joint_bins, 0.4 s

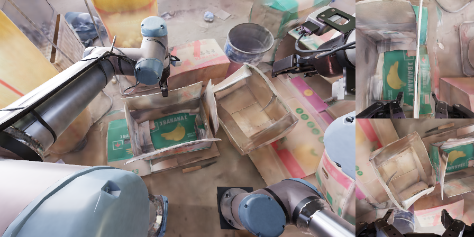R joints -72 -54 -111 -78 83 18, 374 -305 616, 48 2 -88, 0 100 2, 88. L joints -94 -96 -107 -67 91 75, 497 83 366, 0 0 -100, 98 21 0, 53. Camera 75 0 941, 43 2 -90, 2 -100 -2

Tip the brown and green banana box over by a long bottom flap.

128 128 128 128 128 128 255 128 122 119 143 128 127 103
